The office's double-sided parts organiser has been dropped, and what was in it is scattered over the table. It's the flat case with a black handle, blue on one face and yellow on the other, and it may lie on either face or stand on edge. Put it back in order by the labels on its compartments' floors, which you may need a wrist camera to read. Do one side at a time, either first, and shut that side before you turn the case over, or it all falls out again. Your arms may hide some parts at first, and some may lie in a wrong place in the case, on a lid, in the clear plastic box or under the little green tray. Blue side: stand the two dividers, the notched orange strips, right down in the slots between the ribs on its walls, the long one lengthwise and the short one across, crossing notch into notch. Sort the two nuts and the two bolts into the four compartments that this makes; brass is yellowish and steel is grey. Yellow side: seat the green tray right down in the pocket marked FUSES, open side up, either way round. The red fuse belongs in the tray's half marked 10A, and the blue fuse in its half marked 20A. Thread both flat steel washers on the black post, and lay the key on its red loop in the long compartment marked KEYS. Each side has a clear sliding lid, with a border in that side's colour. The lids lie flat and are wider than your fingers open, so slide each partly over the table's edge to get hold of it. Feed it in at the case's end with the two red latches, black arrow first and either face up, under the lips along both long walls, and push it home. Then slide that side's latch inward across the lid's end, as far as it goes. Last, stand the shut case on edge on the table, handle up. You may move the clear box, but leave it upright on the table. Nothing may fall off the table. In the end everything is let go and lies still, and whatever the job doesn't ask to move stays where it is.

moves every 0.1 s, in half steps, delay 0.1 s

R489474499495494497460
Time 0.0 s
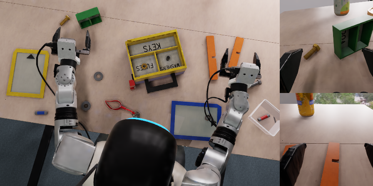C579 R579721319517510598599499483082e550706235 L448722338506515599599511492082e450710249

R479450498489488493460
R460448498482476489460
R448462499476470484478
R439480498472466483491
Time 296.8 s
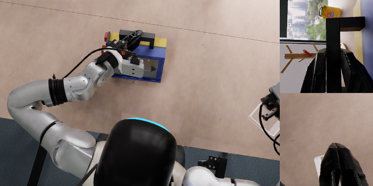C579 R587709279468582547584502554000e576656222 L502693323568520571497597475017e431678273

L496472499543504495490e496514487
L499474502528502496490
L499482504515500495490
L499488504511500495490
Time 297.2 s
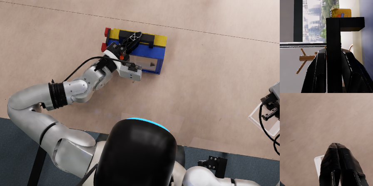C579 R587709279468582547584502554000e576656222 L502692322570508571497600492016e431680271

L499494502511500495490
L499500502509500495490
L498504501508500498490
L498508501
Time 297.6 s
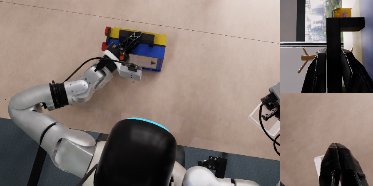C579 R587709279468582547584502554000e576656222 L502692323571504571499600495016e431681271

L498508501
L498506501
L496506501
L496506501
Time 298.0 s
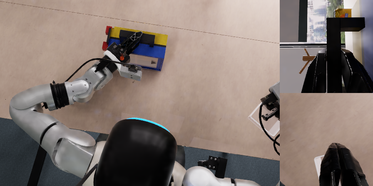C579 R587709279468582547584502554000e576656222 L502692323571502570499600497016e431682271

L496506501
L496506501
L496506501
L496504501
L496504501
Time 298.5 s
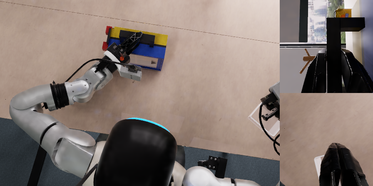C579 R587709279468582547584502554000e576656222 L502693322571502570500600498016e431682271

L496504501
L496504501
L499504502
L499504502
L498504501
hold
L498502501500500500516
L498504501498500501516
L498502501498500501514
L505492496
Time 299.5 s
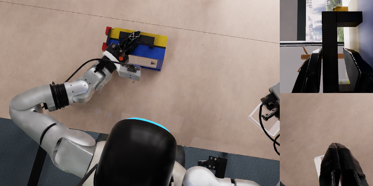C579 R587709279468582547584502554000e576656222 L501694323570503571498600497029e431682270

L505492496
L505494496
L504494499
L502496499
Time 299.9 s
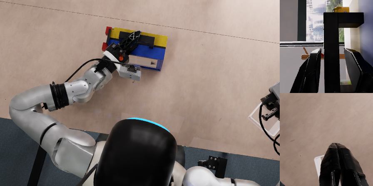C579 R587709279468582547584502554000e576656222 L501694323570503571499600497031e431682270

hold
hold
L485498484
L467498466
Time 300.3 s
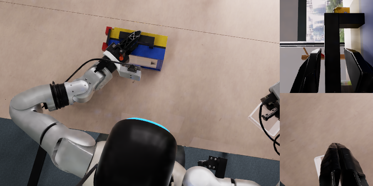C579 R587709279468582547584502554000e576656222 L501693323570503571499600497031e430681270

L454496458501502498500
L456490457500504494500
L455486470500504492500
L460484479498504492500
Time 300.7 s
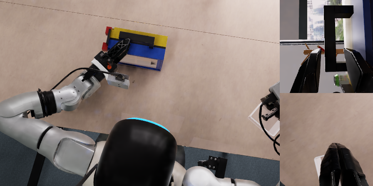C579 R587709279468582547584502554000e576656222 L492693316571503571498600498031e425674265

L465484490498504494500
L479490494
L482498495499498496500
L478504496
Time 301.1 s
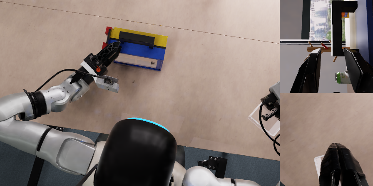C579 R587709279468582547584502554000e576656222 L487690314572500569502600498031e423664262

L475504495499496502500
L480502496
L482504495499496502500
L480506496
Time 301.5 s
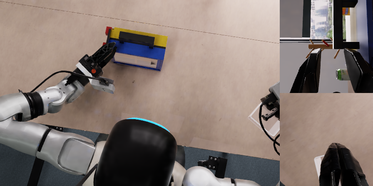C579 R587709279468582547584502554000e576656222 L484690313571501570501600499031e423661262

L477506494
L482508497
L489510499
L492512500
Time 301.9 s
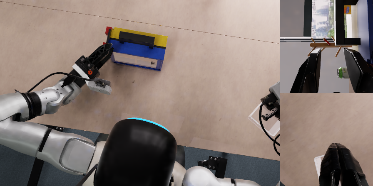C579 R587709279468582547584502554000e576656222 L482689312571500570501600499031e423658261

L492512500497496503500
L492512500497496503500
L492512500497496503500
L494510500
L496506501
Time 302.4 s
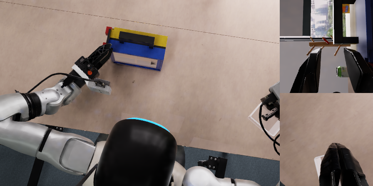C579 R587709279468582547584502554000e576656222 L482689312570501571500600499031e423658261

L498504501
hold
hold
hold
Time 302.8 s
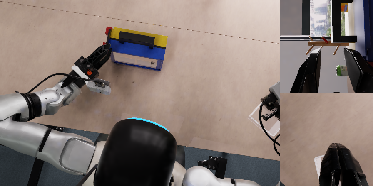C579 R587709279468582547584502554000e576656222 L481690312570502572500600498031e423658261

hold
hold
hold
hold
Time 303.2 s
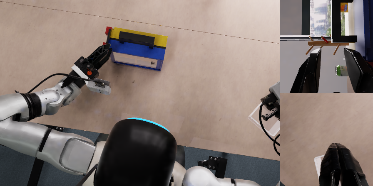C579 R587709279468582547584502554000e576656222 L481690312570502572500600498031e423658261

hold
hold
hold
hold
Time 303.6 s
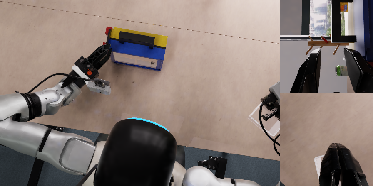C579 R587709279468582547584502554000e576656222 L481690312570502572500600498031e423658261

hold
hold
hold
hold
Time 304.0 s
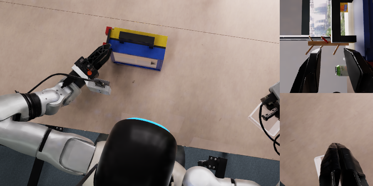C579 R587709279468582547584502554000e576656222 L481690312570502572500600498031e423658261

done
